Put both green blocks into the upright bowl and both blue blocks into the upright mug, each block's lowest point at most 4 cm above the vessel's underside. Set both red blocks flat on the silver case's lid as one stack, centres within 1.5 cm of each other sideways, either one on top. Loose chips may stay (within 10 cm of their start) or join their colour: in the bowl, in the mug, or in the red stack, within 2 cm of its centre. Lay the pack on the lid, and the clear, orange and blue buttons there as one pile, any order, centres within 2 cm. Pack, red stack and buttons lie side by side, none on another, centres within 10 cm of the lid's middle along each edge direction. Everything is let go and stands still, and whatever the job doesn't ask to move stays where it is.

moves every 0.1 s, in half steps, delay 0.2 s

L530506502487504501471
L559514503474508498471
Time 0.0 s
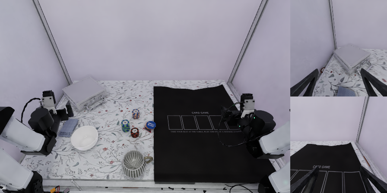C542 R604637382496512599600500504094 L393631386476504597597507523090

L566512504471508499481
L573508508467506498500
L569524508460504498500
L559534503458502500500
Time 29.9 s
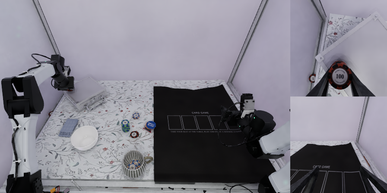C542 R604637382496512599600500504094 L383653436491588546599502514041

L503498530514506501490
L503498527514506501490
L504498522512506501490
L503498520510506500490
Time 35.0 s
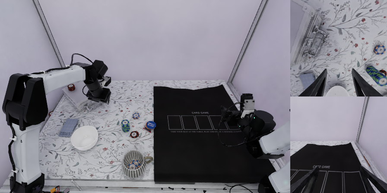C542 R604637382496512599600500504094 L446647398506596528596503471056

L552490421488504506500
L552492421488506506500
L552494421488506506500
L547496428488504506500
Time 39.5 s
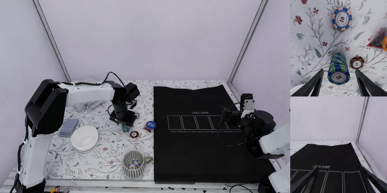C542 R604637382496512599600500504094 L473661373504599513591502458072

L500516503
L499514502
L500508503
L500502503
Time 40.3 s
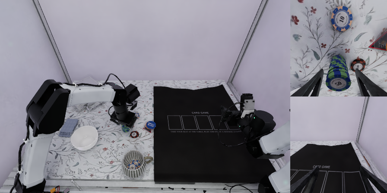C542 R604637382496512599600500504094 L474663373504599513590502457072

L500498500500500500460
L500498500500498500460
L500498500500498500470
L500498500500498500488
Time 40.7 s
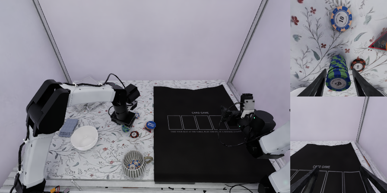C542 R604637382496512599600500504094 L474663373504599513590502457040

L500498500500498500489
L500498500500498500489
L500478500
L500458500
L491442496
L483428493
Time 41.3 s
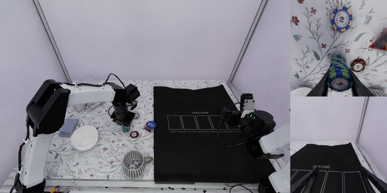C542 R604637382496512599600500504094 L473663373504599513590502457040

L463432486
L449428478
L431430472505498494490
L415440463
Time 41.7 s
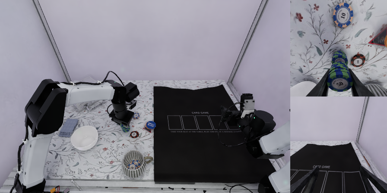C542 R604637382496512599600500504094 L471658371502599512590503458040

L418454463
L421462465
L425468468505504496490
L429472468505504496490
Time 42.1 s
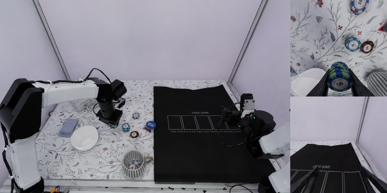C542 R604637382496512599600500504094 L457653366502599511592503460040

L428476470506504495490
L430480474507504493490
L434484475507504493490
L456484486509504494490
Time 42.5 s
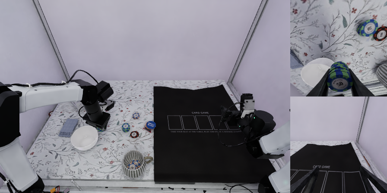C542 R604637382496512599600500504094 L444651360501599510592503461040

L468486489509506494490
L474488491509506494490
L471490489506504495490
L471488492506502495490
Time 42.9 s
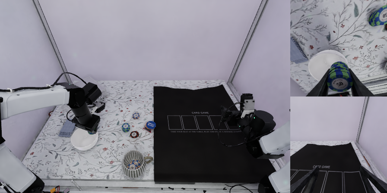C542 R604637382496512599600500504094 L437651356502599511592503461040

L478486496506504495490
L484488495506504495490
L486490495505504496490
L487490493505504496490
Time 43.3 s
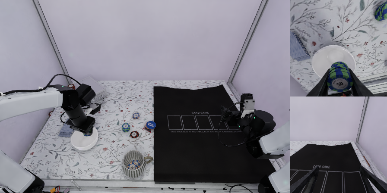C542 R604637382496512599600500504094 L432651355502599511592502461040

L486490495505504496490
L489490495505504496490
L492490497505502496490
L498490499505502496490
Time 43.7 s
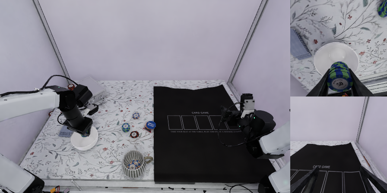C542 R604637382496512599600500504094 L429651354502599511592503461040

L502490501505502496490
L502490501505502496490
L502490501505502496490
L502492501505502496490
L502494501
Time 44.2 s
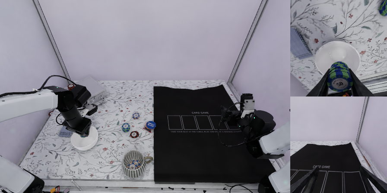C542 R604637382496512599600500504094 L429650353503599512592502460040

hold
hold
hold
hold
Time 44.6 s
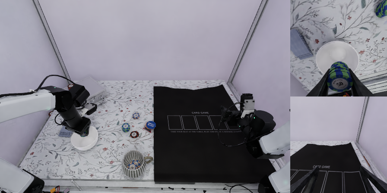C542 R604637382496512599600500504094 L429650354504599514592502460040

L497514508
L494528515
L494550515
L496564512
L501564506
L504554508
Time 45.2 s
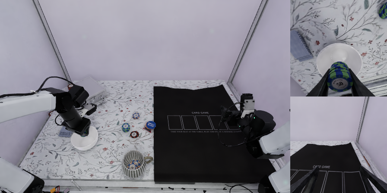C542 R604637382496512599600500504094 L428654355504599514592502460040

L506542512
L506538512
L504534508
L504532505
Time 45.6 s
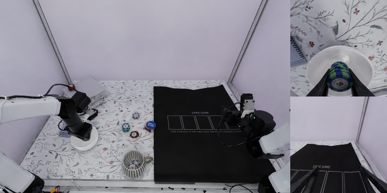C542 R604637382496512599600500504094 L428661355504599514592502460040

L502528504
L502528504
L502528501
L502526501
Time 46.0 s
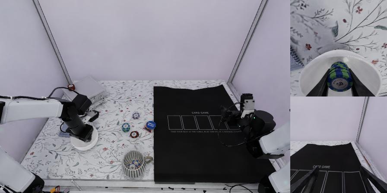C542 R604637382496512599600500504094 L428664355504599515592502460040

L500520500
L500514500
L500510500
L501510498
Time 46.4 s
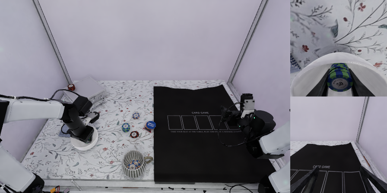C542 R604637382496512599600500504094 L428666356505599515592502460040

L500510497
L500510497
L500506497
hold
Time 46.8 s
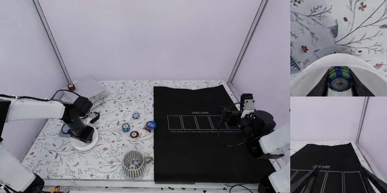C542 R604637382496512599600500504094 L428667355504599514592502460040

hold
hold
L500500500500500500514
L500500500500500500510
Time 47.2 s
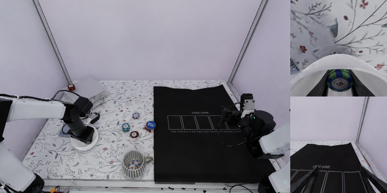C542 R604637382496512599600500504094 L428668355504599514592502460040

L500500500500500500508
hold
hold
hold
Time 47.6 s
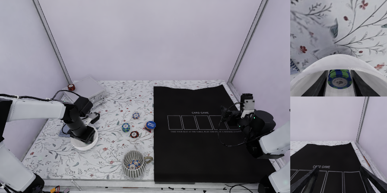C542 R604637382496512599600500504094 L428668356504599514592502460050

L500474500
L500450500
L500424500
L500402503
L512402504504502498500
L522416496501504498500
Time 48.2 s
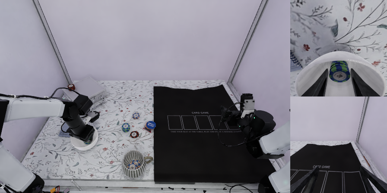C542 R604637382496512599600500504094 L429661357504599515592502460050

L545442496502510497500
L567460499504514495500
L585472505509514491500
L593478515510512490500
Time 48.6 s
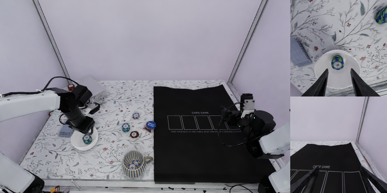C542 R604637382496512599600500504094 L436652358508598518589502454050

L595484522511512488500
L599486530515512486500
L605484536518512486500
L606482537519512484500
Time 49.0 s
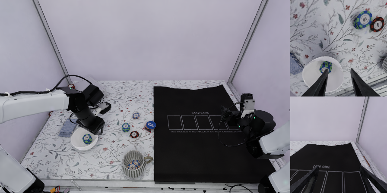C542 R604637382496512599600500504094 L449651358512597520584500445050

L609484540520512482500
L608484541520510482500
L609484540520512482500
L611484541520512482500
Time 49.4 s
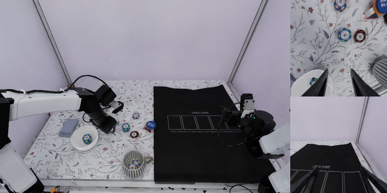C542 R604637382496512599600500504094 L463652361519595524579499438050

L611482541523512482500
L611482541523512482500
L611482541523514482500
L613480542523514482500
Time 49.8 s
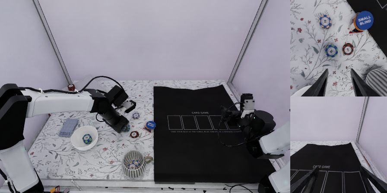C542 R604637382496512599600500504094 L478653364527592527573499432050

L607480540522514484500
L584478534518510486500
L573476528518510486500
L564476527517510487500
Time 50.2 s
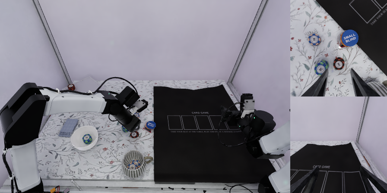C542 R604637382496512599600500504094 L490654367534589530569499427050

L563476526517510487500
L561478525515508489500
L555478520514508491500
L548476520513506492500
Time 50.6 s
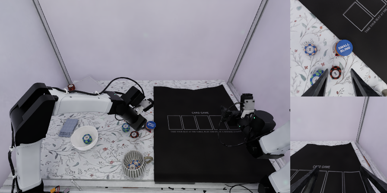C542 R604637382496512599600500504094 L496655369537587532566499425050

L545476520513506492500
L542476518513504492500
L542478518513504492500
L540478517511504491500
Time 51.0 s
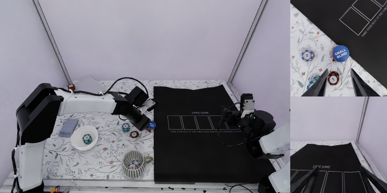C542 R604637382496512599600500504094 L500655370539586532564500423050

L535476516511504491500
L530476517510504493500
L527474514510502493500
L524476515510502493500
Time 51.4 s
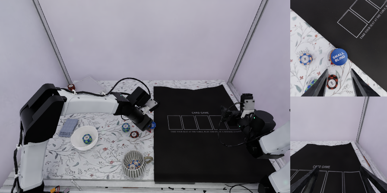C542 R604637382496512599600500504094 L502655370540586533563500422050

L522478514509502494500
L521478512509502494500
L519480511509500494500
L514486508505500496500
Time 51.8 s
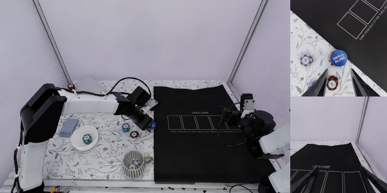C542 R604637382496512599600500504094 L503653371542584534562501422050

L506492505
L500496503
hold
L496504499
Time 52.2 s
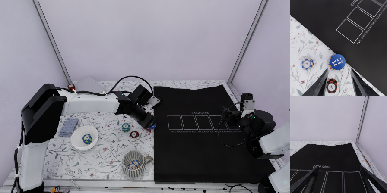C542 R604637382496512599600500504094 L505651372544583536562501422050

L496504499
L497504498
L497504498
L497504498
L497504498
L497504498
L497504498
L496524509499500502540
L494540518499500502540
L494548525500500500530
